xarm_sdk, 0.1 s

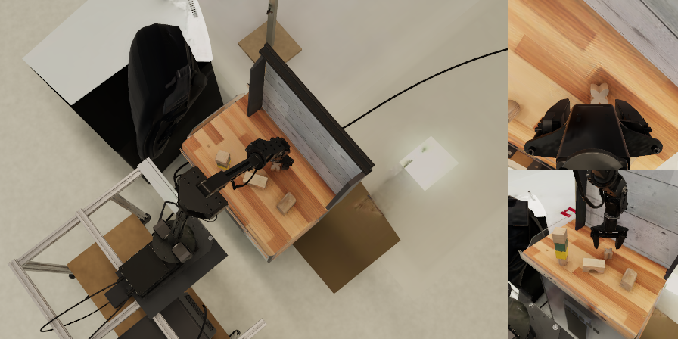R 322 8 58, 0 0 -100, 62 -78 0, 55. Camera 78 -206 1432, 14 17 -98, 77 -64 0
arm.set_servo_cartesian([322.1, 8.3, 58.0, 179.9, -0.1, 38.4])
arm.set_gripper_position(835)

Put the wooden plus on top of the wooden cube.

arm.set_servo_cartesian([324.9, 4.3, 53.2, 180.0, -0.1, 39.3])
arm.set_gripper_position(850)
